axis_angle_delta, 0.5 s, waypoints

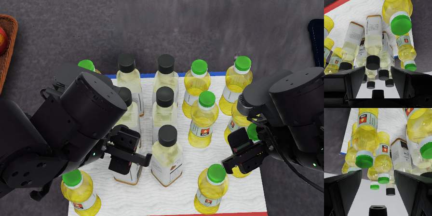R 271 -134 221, 52 29 -80, -49 87 0, 50. L 258 86 232, 52 -20 -83, 36 93 0, 50. Camera -2 2 760, 51 0 -86, 1 -100 0

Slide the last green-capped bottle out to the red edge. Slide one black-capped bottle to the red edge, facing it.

right position: 1.7 -1.6 0.2; rotation: 0.03 -0.67 0.74 0.8; gripper: 5.0
left position: 1.6 -1.8 0.1; rotation: 0.51 0.79 0.35 0.8; gripper: 5.0
